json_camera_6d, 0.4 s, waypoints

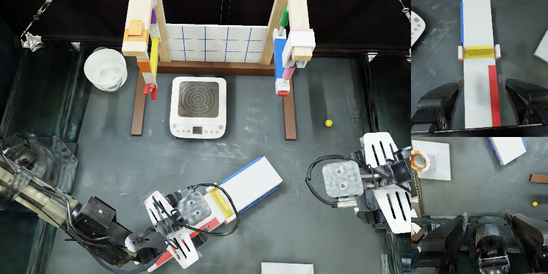R 269 101 574, -14 36 92, -9 -93 35, 60. L -20 173 704, 53 -5 85, 55 78 -30, 59. Camera 836, 0 -36 -93
{"right": {"position": [0.269, 0.101, 0.574], "rotation": [-0.986, 0.029, -0.166, -0.087, -0.931, 0.354], "gripper": 0.060}, "left": {"position": [-0.020, 0.173, 0.704], "rotation": [0.646, -0.623, -0.441, 0.550, 0.780, -0.298], "gripper": 0.059}}

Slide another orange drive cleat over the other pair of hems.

{"right": {"position": [0.268, 0.100, 0.560], "rotation": [-0.986, -0.084, -0.141, 0.030, -0.938, 0.347], "gripper": 0.060}, "left": {"position": [-0.004, 0.162, 0.711], "rotation": [0.648, -0.621, -0.442, 0.551, 0.782, -0.292], "gripper": 0.060}}
